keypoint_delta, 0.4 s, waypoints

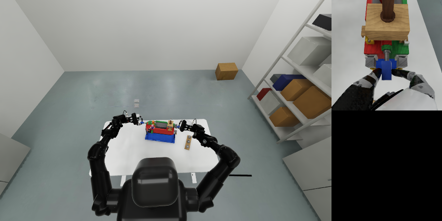R 125 921 572, -64 77 8, 13 0 99, 14, tips -1 129 191, -1 165 211, -15 121 160, -37 126 155, -59 132 151. L -193 926 615, 64 76 -9, 12 1 99, 15, tips 6 110 200, 7 160 212, 18 115 159, 40 119 155, 62 123 151. Camera 1141, 1 77 63, 100 -2 0

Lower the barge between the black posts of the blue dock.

R500541501501499514497499485i500500500 L501537501497502486501502515i500500500
